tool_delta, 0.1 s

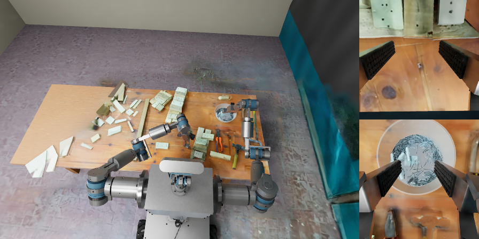R 405 1284 829, 1 91 41, 100 0 -2, 56. L 101 1340 575, 23 97 -7, -27 -1 -96, 73. Camera 1385, 1 86 51, 100 -1 0

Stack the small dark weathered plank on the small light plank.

R496500504501499499502 L501500508500500499501
